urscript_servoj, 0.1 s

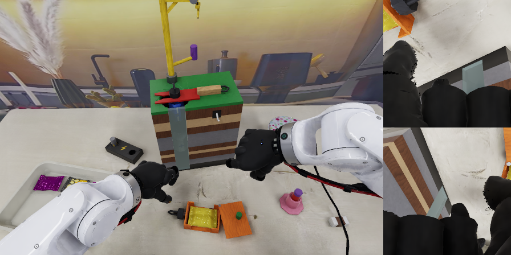R joints -66 -31 53 -120 -51 -33 33, 388 -128 184, -1 2 -100, -70 -71 -1, 26, tips -31 -126 206, -18 -151 203, -30 -119 117, -5 -123 123, 0 -119 94. L joints 89 -52 -58 -119 57 8 -33, 381 67 106, -4 -49 -87, 99 -10 1, 29, tips -7 120 220, -1 153 208, -11 112 130, -3 124 111, 16 121 105. Camera 71 -10 673, 69 2 -72, -2 -100 -4
servoj([-1.1570, -0.5486, 0.9262, -2.0891, -0.8898, -0.5841, 0.5814]) # right
rq_move(184) # right
set_thumb([-0.031, -0.126, 0.206]) # right
set_index([-0.018, -0.151, 0.203]) # right
set_middle([-0.030, -0.119, 0.117]) # right
set_ring([-0.005, -0.123, 0.123]) # right
set_little([0.000, -0.119, 0.094]) # right
servoj([1.5602, -0.9130, -1.0066, -2.0792, 1.0031, 0.1407, -0.5810]) # left
rq_move(174) # left
set_thumb([-0.007, 0.120, 0.220]) # left
set_index([-0.001, 0.153, 0.208]) # left
set_middle([-0.011, 0.112, 0.130]) # left
set_ring([-0.003, 0.124, 0.111]) # left
set_little([0.016, 0.121, 0.105]) # left

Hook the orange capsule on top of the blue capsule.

servoj([-1.2479, -0.5648, 0.8837, -1.9548, -1.0002, -0.7139, 0.3411]) # right
rq_move(178) # right
set_index([-0.018, -0.151, 0.202]) # right
servoj([1.6018, -0.9147, -0.9507, -1.9924, 1.0520, 0.1012, -0.4775]) # left
rq_move(166) # left
set_thumb([-0.006, 0.120, 0.220]) # left
set_index([0.000, 0.153, 0.208]) # left
